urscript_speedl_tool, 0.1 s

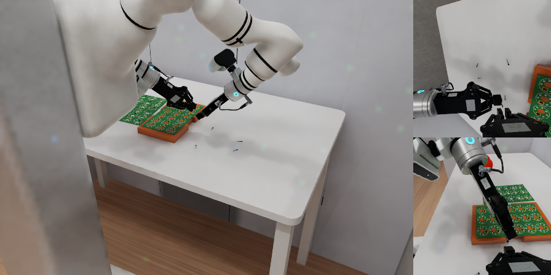R -21 572 1012, -63 71 31, 44 0 90, 2. L -46 549 1027, 76 64 9, -63 71 32, 9. Camera 642, 0 54 84, 100 0 0

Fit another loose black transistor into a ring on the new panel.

speedl(in_tool([0.000, 0.000, 0.000, 0.00, 0.00, 0.00]), a=5) # right
rq_move(255) # right
speedl(in_tool([0.008, 0.000, 0.015, 0.00, 0.00, 0.00]), a=5) # left
rq_move(215) # left
